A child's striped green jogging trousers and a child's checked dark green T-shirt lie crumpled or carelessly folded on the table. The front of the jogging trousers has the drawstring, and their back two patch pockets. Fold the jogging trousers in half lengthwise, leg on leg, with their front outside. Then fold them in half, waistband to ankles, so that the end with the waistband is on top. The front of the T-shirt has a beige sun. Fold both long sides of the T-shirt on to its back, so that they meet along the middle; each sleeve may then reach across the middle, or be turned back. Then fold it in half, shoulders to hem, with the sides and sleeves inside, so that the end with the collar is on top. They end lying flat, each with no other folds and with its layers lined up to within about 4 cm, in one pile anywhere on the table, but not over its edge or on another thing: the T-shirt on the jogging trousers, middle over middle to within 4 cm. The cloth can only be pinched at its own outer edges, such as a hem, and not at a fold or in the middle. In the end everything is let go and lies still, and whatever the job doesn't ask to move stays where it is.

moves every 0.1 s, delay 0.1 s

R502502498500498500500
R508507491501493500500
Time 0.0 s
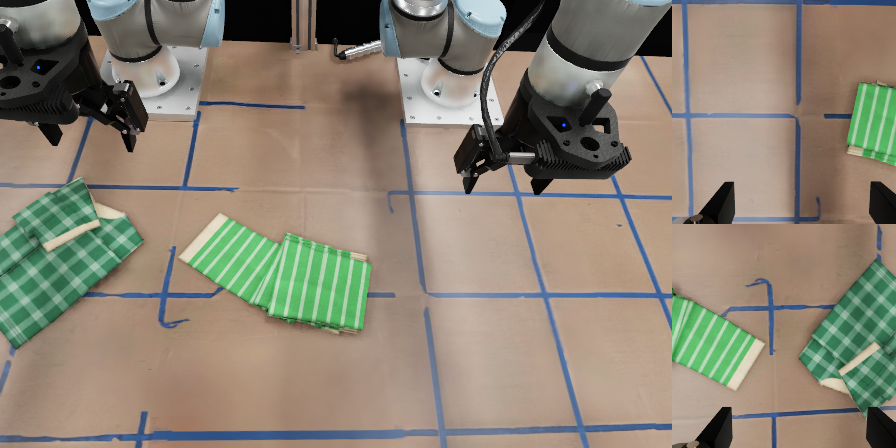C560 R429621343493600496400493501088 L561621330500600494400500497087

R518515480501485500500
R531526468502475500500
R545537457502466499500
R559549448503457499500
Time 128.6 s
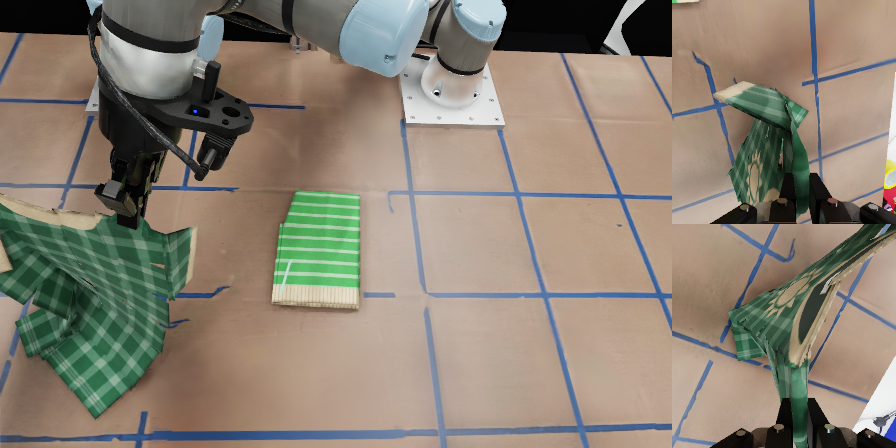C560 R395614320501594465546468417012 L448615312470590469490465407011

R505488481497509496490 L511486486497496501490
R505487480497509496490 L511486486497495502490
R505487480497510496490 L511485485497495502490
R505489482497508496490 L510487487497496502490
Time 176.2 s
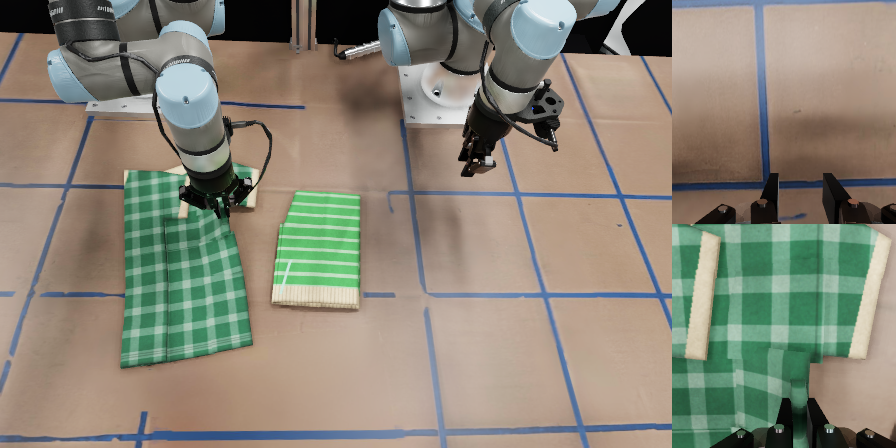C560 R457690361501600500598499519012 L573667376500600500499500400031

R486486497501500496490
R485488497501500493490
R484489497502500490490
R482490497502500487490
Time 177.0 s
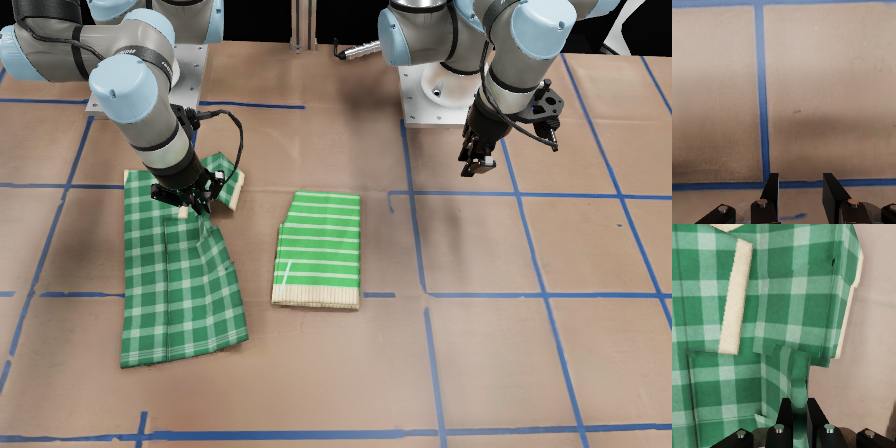C560 R449684359515599503597485519012 L573667376500600500499500400031

R484497498503500487490
R483498498503500486490
R483499498503500485490
R481500497503500484490
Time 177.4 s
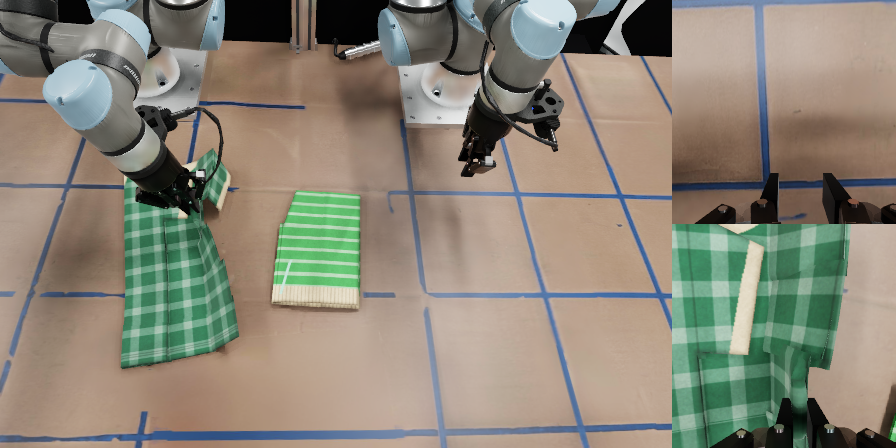C560 R444683358528596506594472518012 L573667376500600500499500400031

R485501498502500487490
R484502498503500486490
R484505498503500485490
R482506497504500484490
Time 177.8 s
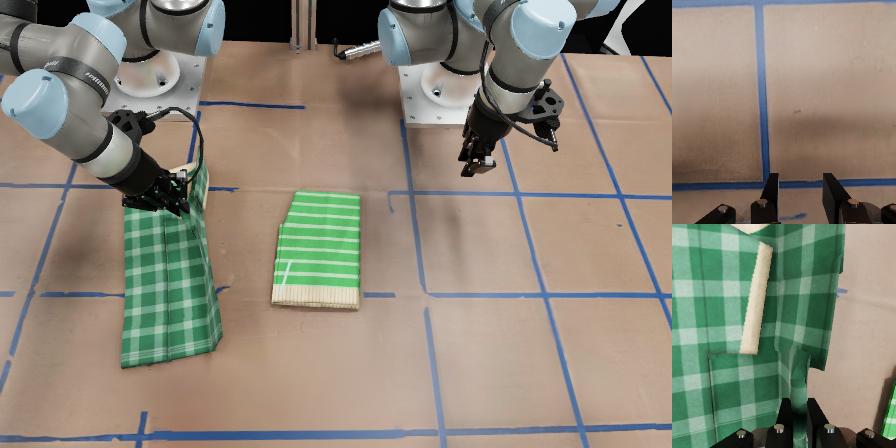C560 R440683357538592507591462518012 L573667376500600500499500400031

R481508497504500482490
R481509496504500481490
R482510496503500481490
R483512496503500481490
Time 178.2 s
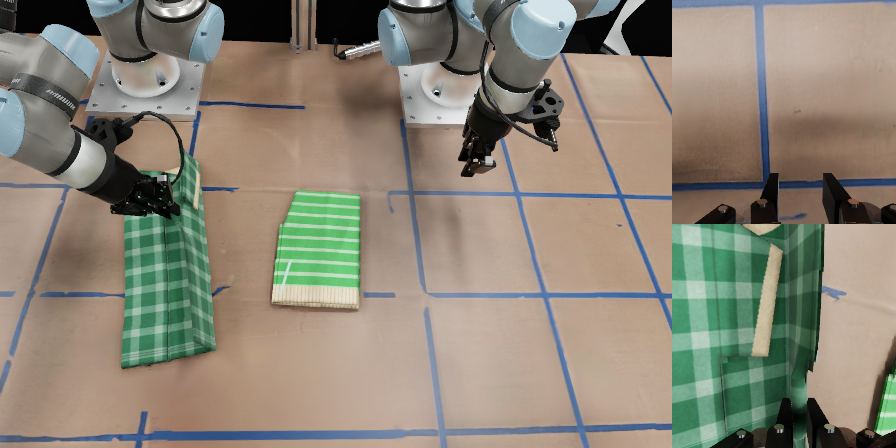C560 R435685357552585511583447516012 L573667376500600500499500400031

R484514497503501481490
R485515497503501482490
R487517497504501482490
R489519498503500483490
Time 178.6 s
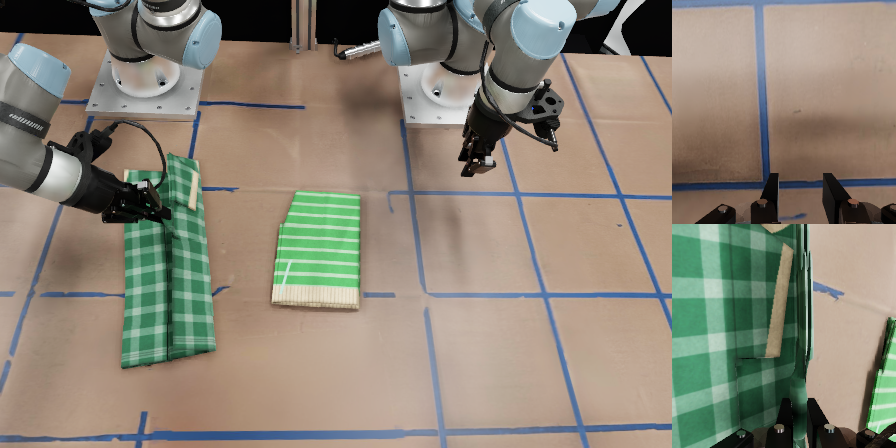C560 R432687356563577512575436515012 L573667376500600500499500400031

R490521498503500484490
R493517498502500488490
R495518499502500491490
R496519499502500493490
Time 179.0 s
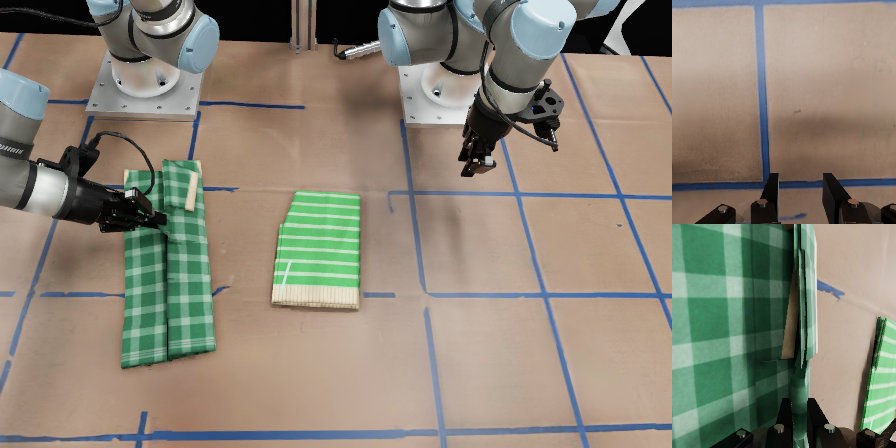C560 R429692355572568514567427513012 L573667376500600500499500400031

R497516499501500496490
R498510500501500497514
R499503500500500498511
R500498500500500499520
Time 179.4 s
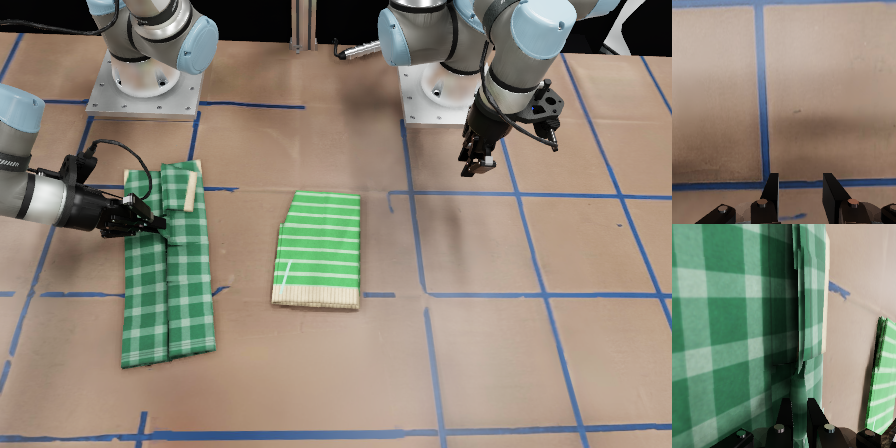C560 R429695355575565515563424512012 L573667376500600500499500400031

R500495500500500499520
R499491499500500500514
R496488499500500500509
R494484498
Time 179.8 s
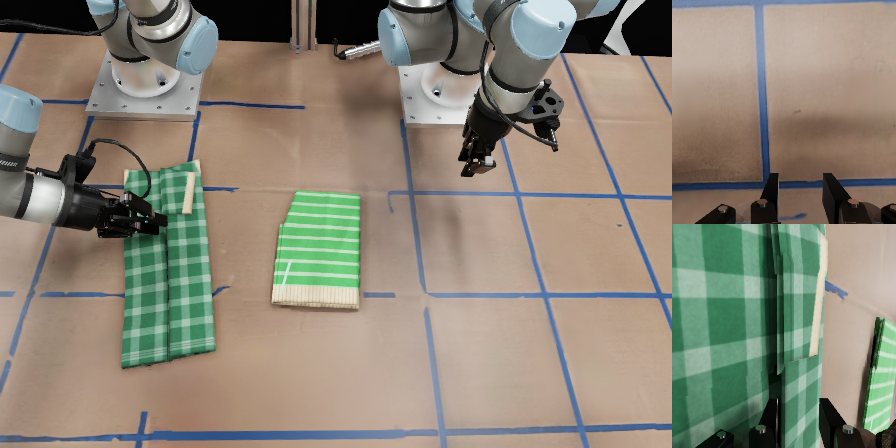C560 R428694355575564515563423512032 L573667376500600500499500400031

R492482498
R491480498
R492482499
R492482499
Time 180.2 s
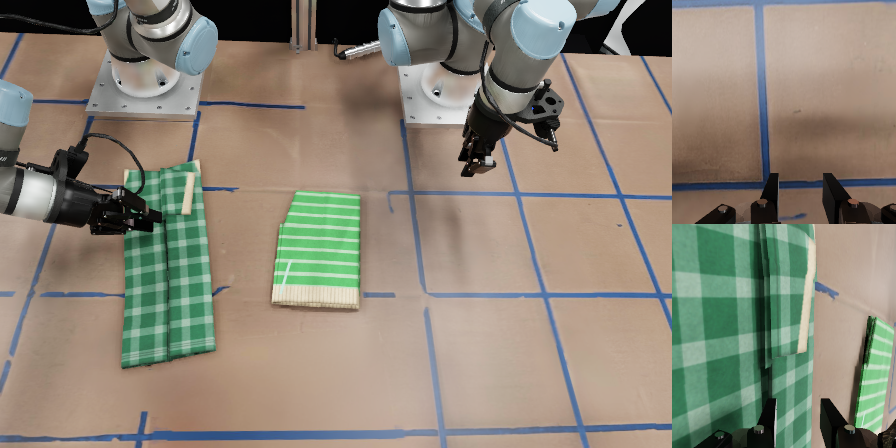C560 R426689355575564515563423512032 L573667376500600500499500400031

R492483499
R494487499
R496491499
R498495499
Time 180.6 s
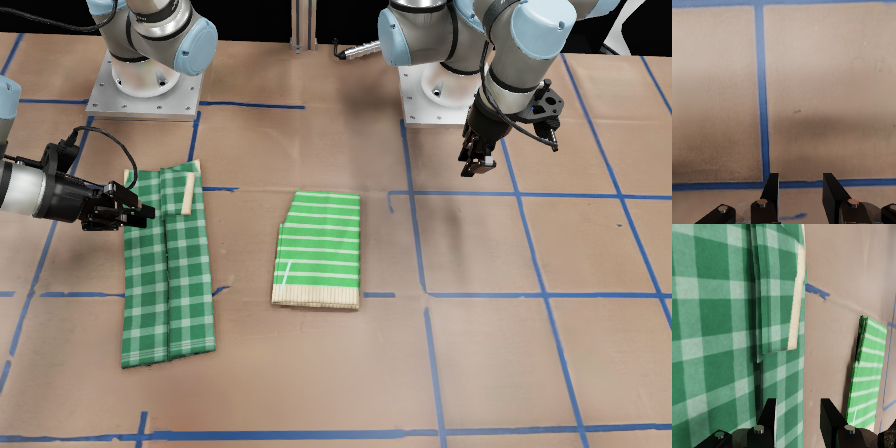C560 R425686355575564515563423512032 L573667376500600500499500400031

R499498500
hold
hold
hold
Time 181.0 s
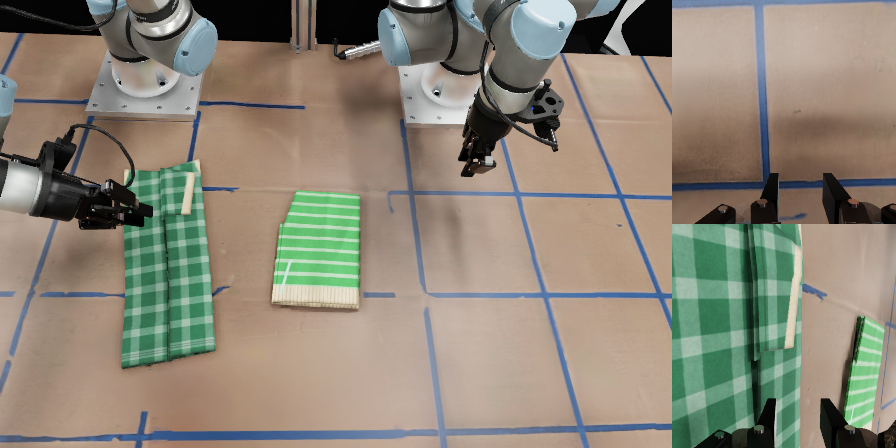C560 R424685354575564515563423513032 L573667376500600500499500400031

hold
R500501501499499500500
R498499505496497501500
R496497511491492503500
R494495518485487505500
R491493525479481507500
R488492532474476509500
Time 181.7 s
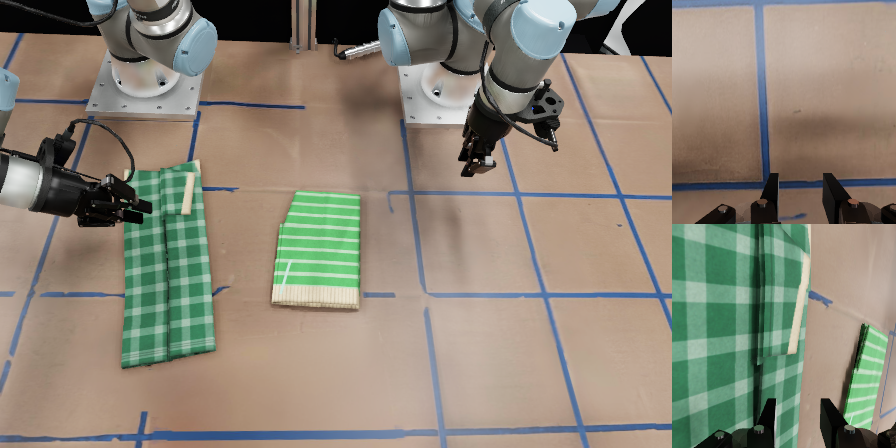C560 R423684357572567515564427524032 L573667376500600500499500400031

R486492537469471511500
R483493542467466513500
R481494545465463515500
R479496547465460517500
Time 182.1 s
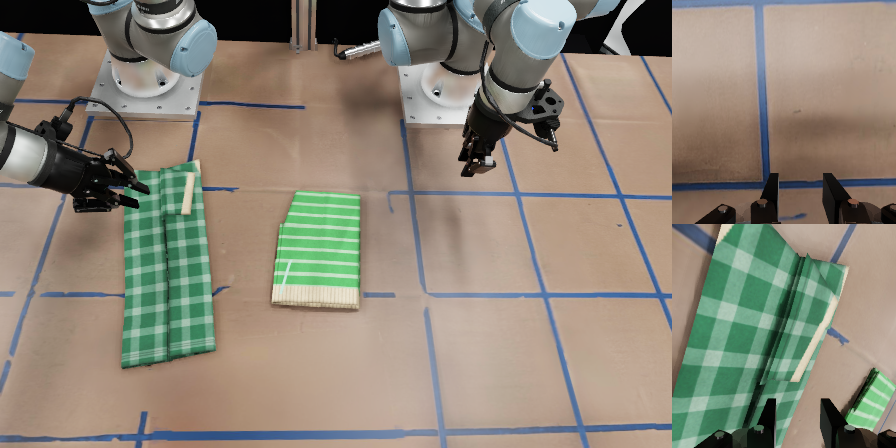C560 R420682366562577512560443556032 L573667376500600500499500400031

R478498547466458518500
R477501547468457519500
R477503545471457520500
R477505543475458520500
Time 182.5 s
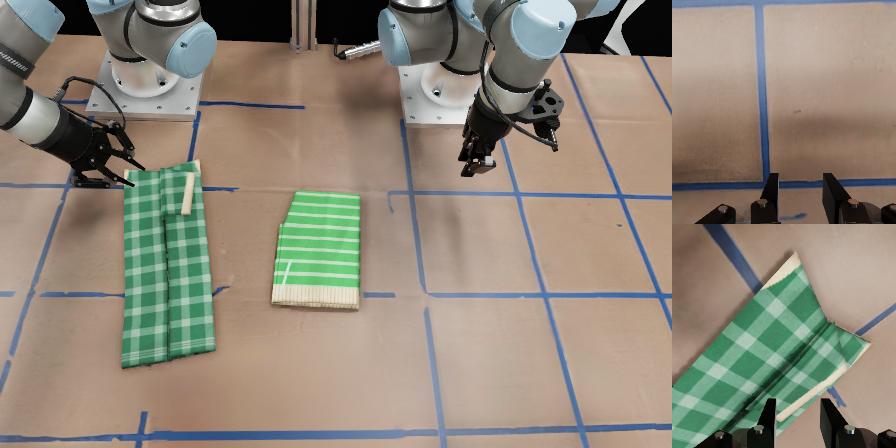C560 R415682376548587508544468584032 L573667376500600500499500400031

R478506539478460519500
R480506535482464518500
R482506529485469516500
R485505524489474513500
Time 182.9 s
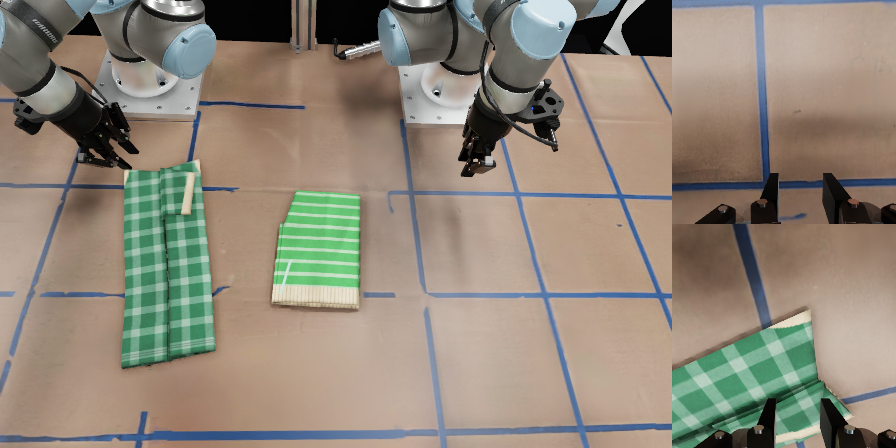C560 R410683387529596503513493599032 L573667376500600500499500400031

R489504517492481510500
R493503511495488506500
R496502506498493504500
R498501503499497502500
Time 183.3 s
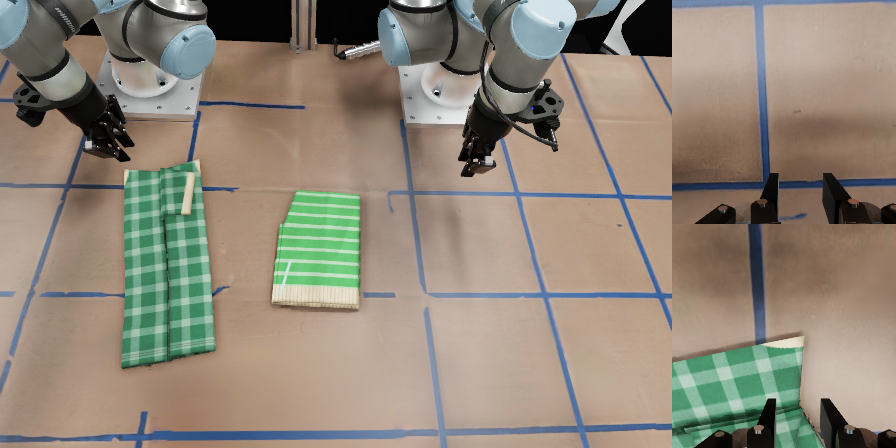C560 R407684391522598501499499600032 L573667376500600500499500400031

R499500502
hold
L498500499
L493499495499499500500
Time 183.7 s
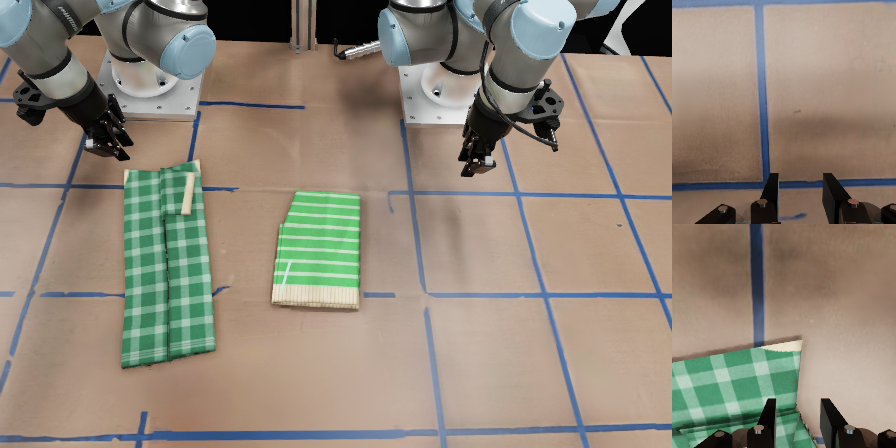C560 R407684391520598500497500600032 L573667376500600500499500400031

L484499489499497501500
L472497481498496501500
L458496474498495502500
L444496468497493503500
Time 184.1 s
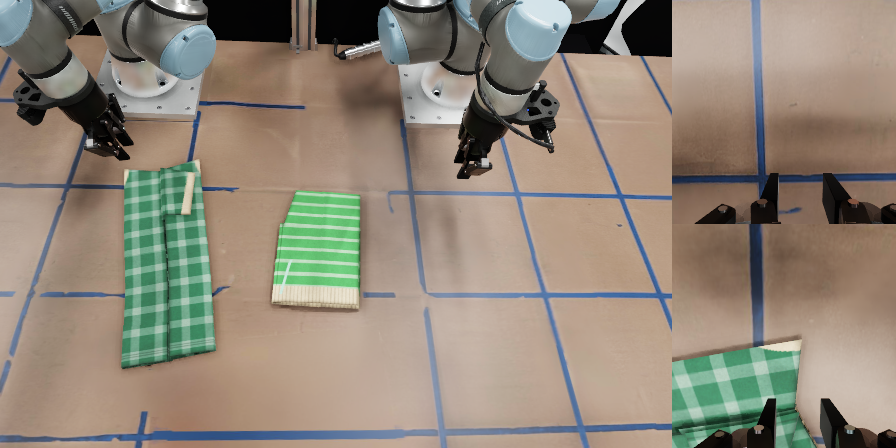C560 R407684392520598501497500600032 L568667374499600499501499400031

L428497465497492504500
L413498463497491505500
L398500465498490506500
L383503469498489507500
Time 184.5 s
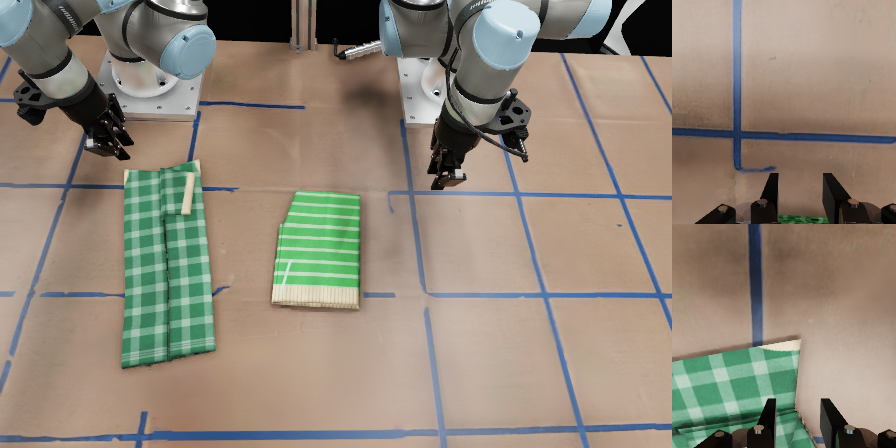C560 R407684392521598501497500600032 L551667365496600497508497400031

L370506477499489507500
L396506485499491506500
L387508494500491506500
L379511503501491507500
